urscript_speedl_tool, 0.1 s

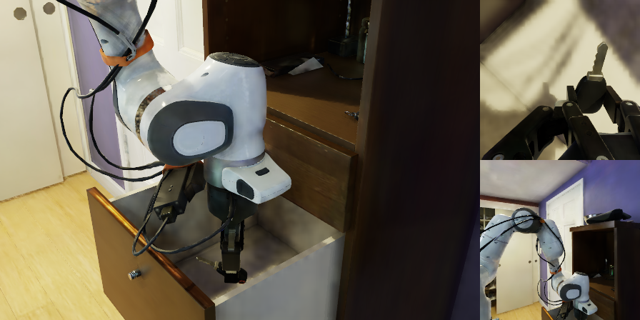R -12 528 640, -1 100 0, 2 0 100, 32. Camera 513, 0 46 89, 100 0 0

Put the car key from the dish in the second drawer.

speedl(in_tool([-0.015, 0.008, 0.112, 0.00, 0.00, 0.00]), a=5)
rq_move(254)
